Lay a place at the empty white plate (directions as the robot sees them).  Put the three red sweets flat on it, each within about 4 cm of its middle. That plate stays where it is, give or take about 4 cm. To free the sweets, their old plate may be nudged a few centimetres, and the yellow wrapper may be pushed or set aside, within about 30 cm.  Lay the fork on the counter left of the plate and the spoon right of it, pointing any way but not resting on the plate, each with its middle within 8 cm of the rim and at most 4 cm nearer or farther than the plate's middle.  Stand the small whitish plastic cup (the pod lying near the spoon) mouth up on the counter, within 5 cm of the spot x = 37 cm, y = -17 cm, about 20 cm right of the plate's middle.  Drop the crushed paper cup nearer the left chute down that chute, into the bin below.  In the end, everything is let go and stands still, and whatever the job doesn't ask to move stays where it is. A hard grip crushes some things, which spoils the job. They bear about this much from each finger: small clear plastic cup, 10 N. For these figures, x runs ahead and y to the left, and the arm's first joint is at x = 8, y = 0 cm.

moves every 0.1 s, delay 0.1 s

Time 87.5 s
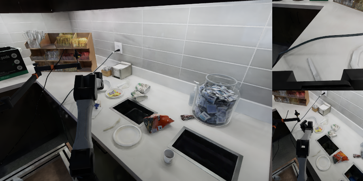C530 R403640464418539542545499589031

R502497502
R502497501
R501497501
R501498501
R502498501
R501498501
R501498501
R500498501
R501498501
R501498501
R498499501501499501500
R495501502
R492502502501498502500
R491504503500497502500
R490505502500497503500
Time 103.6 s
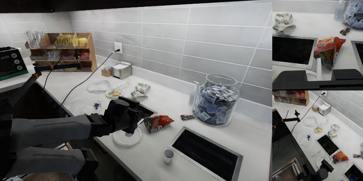C530 R498626366555544571579498439011

R531513466501503495490
R526517476501501495490
R513525490501498495490
R506526498502496494490
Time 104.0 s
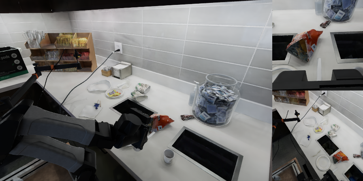C530 R507633352562547563571500430011

R500523501502496495490
R499518502501496496490
R500508503501496495490
R500503503501497495490
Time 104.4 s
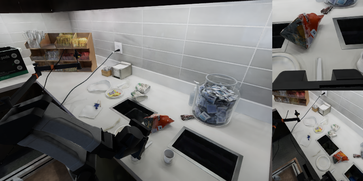C530 R504645350559551563572504430011

R501499502501497495490
R501498502501497496490
R500498502501497496519
R500498502501497497519
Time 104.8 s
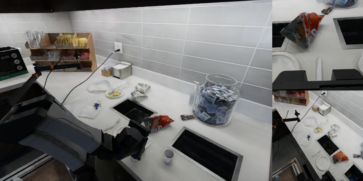C530 R504646350559549564572503431011

R500498502501498497518
R501499501500498497500
R501499501500499497500
hold
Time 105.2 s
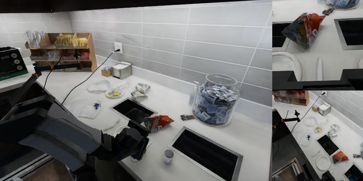C530 R504646351559548565573502432029

hold
hold
hold
hold
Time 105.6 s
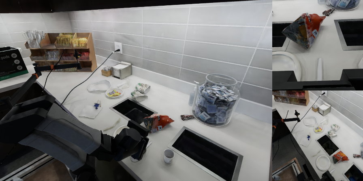C530 R504646351559548565573501432029

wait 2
R504490503501501497500
R508482505501502495500
R513468511502502491500
R518457515502503489500
R513455522500503492500
R507457527499503496500
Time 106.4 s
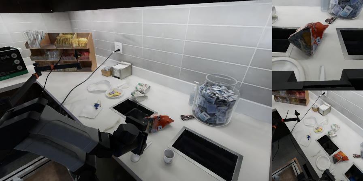C530 R506640355561541568576496435029

R490468533496503504500
R478480534493503510500
R467484540491501513500
R463484543490500514500
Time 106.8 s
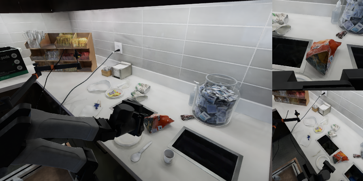C530 R502628370555541573581492442029

R465484548490500513500
R467485550490500513500
R476487556491499510500
R483486562493498508500
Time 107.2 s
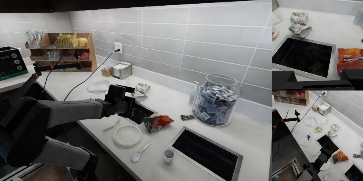C530 R488622390541551575589497454029

R497488567495497505500
R505489570497496503500
R513492571499495501500
R516494573500494501500
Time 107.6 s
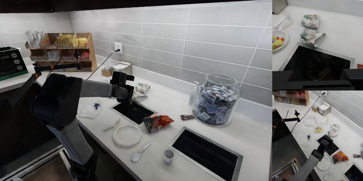C530 R487619413533556576592499460029

R516494575501492500500
R515493577502491500500
R512493573502490499500
R510495568501490500500
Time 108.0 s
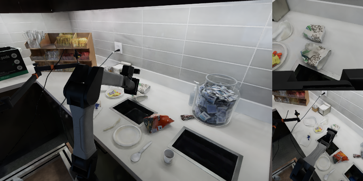C530 R494619438529554579594499466029

R507500559499490500495
R506506553497491501495
R502516538495493502500
R499524525493495503500
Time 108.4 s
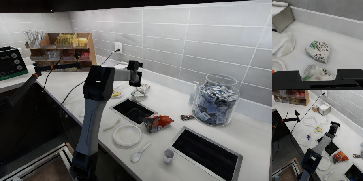C530 R500617459524549584596499473022

R495531510491497504500
R494532504490498504500
R494523500492498503500
R494513500494498502500
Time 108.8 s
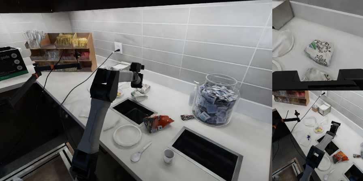C530 R501626464521555581597500475024

R494505500496498501500
R494502501497499501500
R495502501
R495502501497499501500
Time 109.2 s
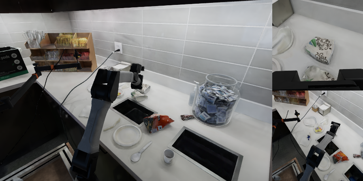C530 R501626463520555581597500476024

R495503500
R497505499
R498507498
R500505498
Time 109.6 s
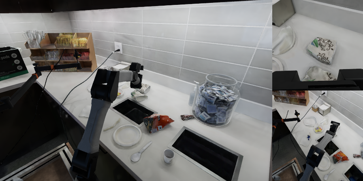C530 R499626464519557580597500477024

R501502499
R501498500
R502497501
R502497501
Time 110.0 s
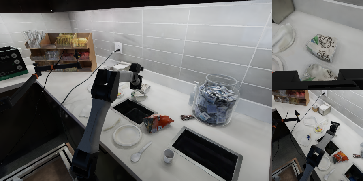C530 R499627463519558579597500477024

R501497501
R501497501
R501497501
R501497501
R501498501
R501498501
R501498501
R501497501
R501498501
R501498501
R501498501
R503501508504500499500
R506504516507500498500
R506514517506500498500
R505528515503500499500
R502533509499500501500
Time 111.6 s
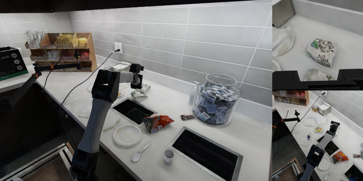C530 R500628467520554582597499477024

R501532504
R500525502498500501500
R500519502499500501500
R500516501
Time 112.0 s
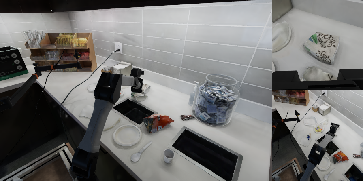C530 R501636467519556580597500477024

R499514501
R499502495501501500500
R498489490504501499500
R495491476504501499500
